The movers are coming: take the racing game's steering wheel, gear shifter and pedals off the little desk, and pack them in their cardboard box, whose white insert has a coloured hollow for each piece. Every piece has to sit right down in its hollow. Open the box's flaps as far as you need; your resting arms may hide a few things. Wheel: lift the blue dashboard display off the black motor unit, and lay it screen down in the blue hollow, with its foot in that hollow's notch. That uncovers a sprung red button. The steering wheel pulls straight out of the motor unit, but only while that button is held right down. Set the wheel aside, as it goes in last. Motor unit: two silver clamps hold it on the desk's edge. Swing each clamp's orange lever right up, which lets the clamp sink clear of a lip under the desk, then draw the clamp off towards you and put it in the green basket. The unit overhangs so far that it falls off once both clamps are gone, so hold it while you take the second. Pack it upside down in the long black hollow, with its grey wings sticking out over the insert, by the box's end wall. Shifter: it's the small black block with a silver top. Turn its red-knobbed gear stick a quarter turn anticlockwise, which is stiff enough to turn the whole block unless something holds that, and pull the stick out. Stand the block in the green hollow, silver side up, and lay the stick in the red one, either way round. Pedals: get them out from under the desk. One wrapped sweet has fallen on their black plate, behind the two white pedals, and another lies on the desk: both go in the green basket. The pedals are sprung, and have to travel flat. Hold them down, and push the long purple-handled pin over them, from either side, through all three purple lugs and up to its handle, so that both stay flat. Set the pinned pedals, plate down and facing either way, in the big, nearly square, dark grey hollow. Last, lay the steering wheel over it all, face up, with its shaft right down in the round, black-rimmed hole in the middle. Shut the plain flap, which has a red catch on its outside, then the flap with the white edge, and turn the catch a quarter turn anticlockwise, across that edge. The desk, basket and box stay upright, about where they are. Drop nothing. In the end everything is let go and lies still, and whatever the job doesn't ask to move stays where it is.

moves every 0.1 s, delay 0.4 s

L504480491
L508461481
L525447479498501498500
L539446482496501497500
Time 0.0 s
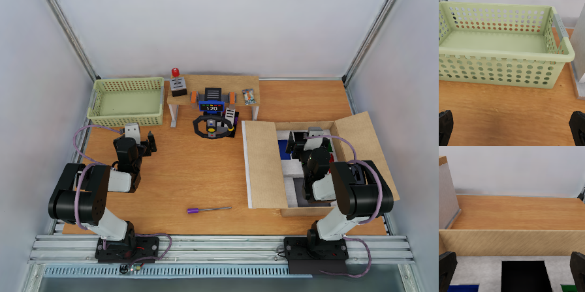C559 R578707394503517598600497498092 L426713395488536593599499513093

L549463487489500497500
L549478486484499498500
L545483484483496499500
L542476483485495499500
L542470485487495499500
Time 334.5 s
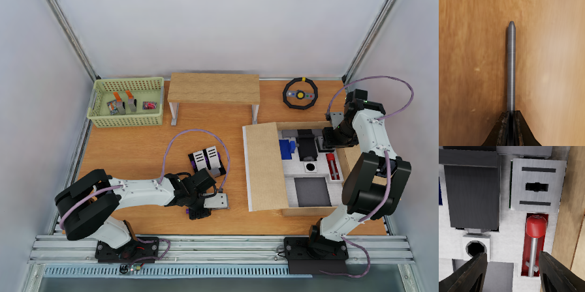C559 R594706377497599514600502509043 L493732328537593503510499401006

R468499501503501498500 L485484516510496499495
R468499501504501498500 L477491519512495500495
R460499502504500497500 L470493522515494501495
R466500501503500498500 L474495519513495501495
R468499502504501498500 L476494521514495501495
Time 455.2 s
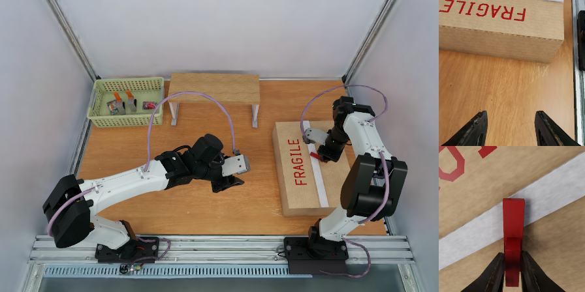C559 R592709367500600498545502589014 L519691341575565512517499401039

R498500500499466501500
R498500500499466501500
R498500500499466501500
R498500499499474502500
R498500499499482502500
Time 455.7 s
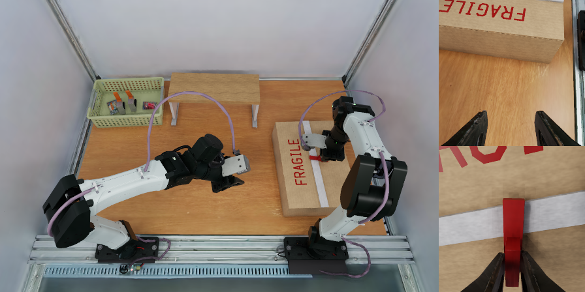C559 R593709367500600498511502599014 L519691341575565512517499401039

R498500499499486502500
R498500499499488502500
R498500499499489502500
R498500499500490502500
R498501499499493502500
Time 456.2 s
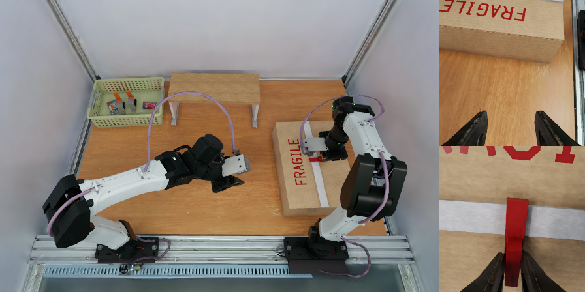C559 R593709368501600498491502600014 L519691341575565512517499401039

R497502499499495502500
R497502499500497502500
R497502499500497502500
R497502499500497502500
R497502499500497502500
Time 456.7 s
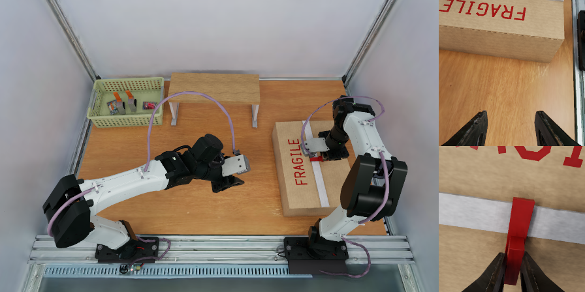C559 R593708368501600498483502599013 L519691341575565512517499401039

R497502499499498502500
R497502499500498502500
R497502499500498502500
R497502499
R497502499
R497502499499498502523
R497502499499498502523
R497502499500501502516
R497502499500504502500
R498502499500506502500
R498502499500506502500
R498487499500507502500
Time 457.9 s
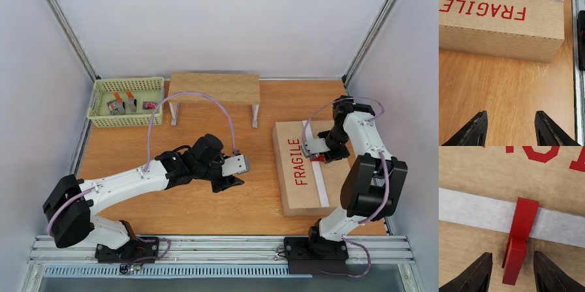C559 R593708368501600498476502597035 L519691341575565512517499401039

R497472499500508502500
R497465498500513505524
R496466492498518508524
R494477484496525512516
R492484482496530516500
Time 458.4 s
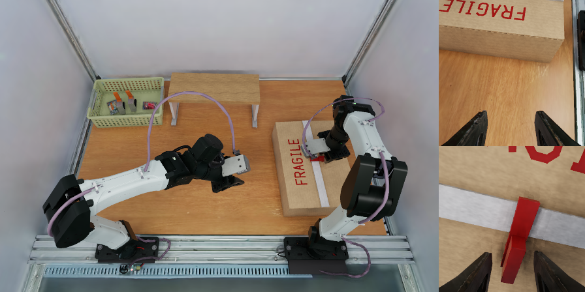C559 R593705369502600501474500597035 L519691341575565512517499401039

R490486483496534518500
R489485486498535519500
R488484489499536520500
R487484489499536521500
R487483490499536521500
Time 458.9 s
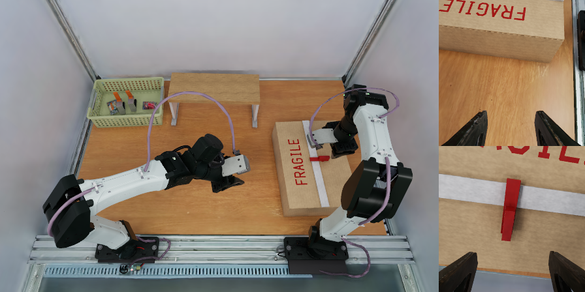C559 R594695368495600503490497599059 L519691341575565512517499401039

R486483492499536521500
R487487495498529518500
R487492497498522514500
R488496499497515511500
R489498499497512509500
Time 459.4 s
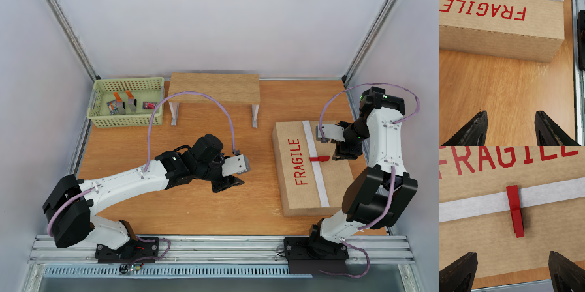C559 R594690364481598509521495598059 L519691341575565512517499401039

R491498499497511508500
R491498499497511508500
R492498499497511508500
R492498500498511508500
R492498500498510508500
